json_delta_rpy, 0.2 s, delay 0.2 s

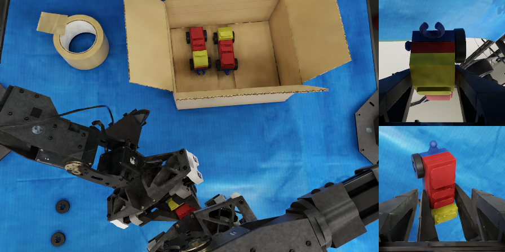R -188 -5 205, 5 2 -100, -54 84 -1, 49. L -159 9 167, -34 -59 -73, 48 -78 41, 31. Camera -135 11 681, 21 -2 -98, 1 -100 2

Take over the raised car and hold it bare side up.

{"right": {"position": {"x": -0.6, "y": 0.1, "z": 0.3}, "grip": 0.89}, "left": {"position": {"x": -0.6, "y": -0.7, "z": 0.4}, "rotation": {"roll": 5.0, "pitch": 1.7, "yaw": -0.1}, "grip": 0.27}}
